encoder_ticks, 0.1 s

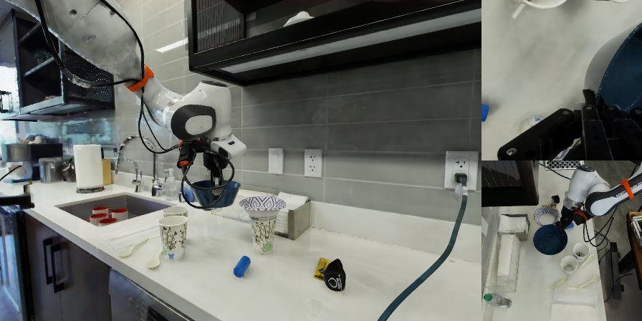R joints 2 1 6 -125 23 142 32, 600 116 180, 26 30 -92, 60 69 40, 5. Camera 113 -433 359, 74 67 -9, 67 -74 -1
2065,2055,2112,625,2315,3664,2418,5

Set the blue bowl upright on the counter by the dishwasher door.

2040,1847,2067,437,2335,3613,2328,0
